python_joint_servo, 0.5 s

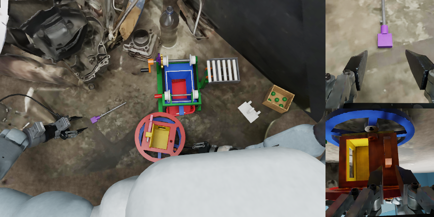R joints -18 45 -106 90 -149 -32 -22, 162 -35 108, 21 85 -49, -97 24 0, 19. L joints 34 -31 62 -46 -49 -39 38, 322 383 49, 29 -65 -70, -91 -41 0, 52. Camera 104 48 1194, 22 -2 -98, -9 -100 0
right.servo_j([-0.319, 0.789, -1.857, 1.579, -2.603, -0.553, -0.379])
right.gripper.move(0.019)
left.servo_j([0.602, -0.550, 1.089, -0.812, -0.848, -0.688, 0.655])
left.gripper.move(0.052)

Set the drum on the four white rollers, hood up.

right.servo_j([-0.357, 0.859, -1.831, 1.520, -2.572, -0.555, -0.389])
right.gripper.move(0.018)
